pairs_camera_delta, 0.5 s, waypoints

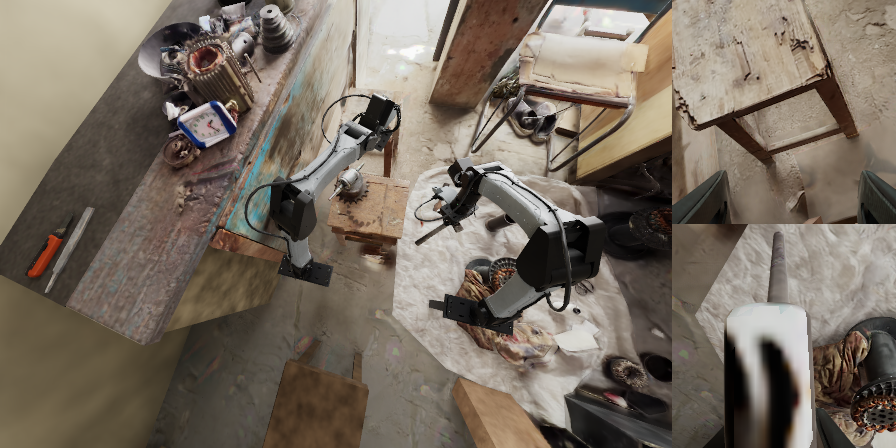R 410 -12 741, 11 48 87, 88 -46 14, 29. L 139 -317 706, 30 -47 83, 85 52 -1, 55. Camera 804, -12 -30 -95

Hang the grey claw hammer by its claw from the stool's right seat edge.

R: position x=-31 y=-20 z=+14 rotation rx=-0.6 ry=-7.0 rz=-33.3 grip=-29 | L: grip=+1
